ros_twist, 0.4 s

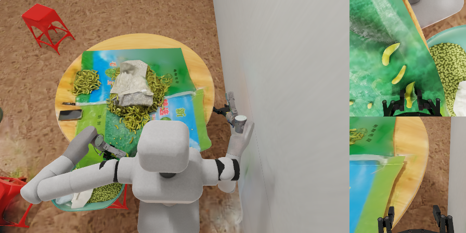R 460 -332 127, 77 20 -61, 25 -97 0, 70. L 183 352 16, -6 -14 -99, -92 40 0, 23. Camera -159 -13 1212, 45 -2 -89, -1 -100 2

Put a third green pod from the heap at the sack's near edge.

right_twist: {linear: {x: 0.000, y: 0.000, z: 0.000}, angular: {x: 0.00, y: 0.00, z: 0.00}}
right_gripper: {position: 0.070}
left_twist: {linear: {x: 0.000, y: 0.000, z: 0.024}, angular: {x: 0.00, y: 0.00, z: -0.01}}
left_gripper: {position: 0.026}
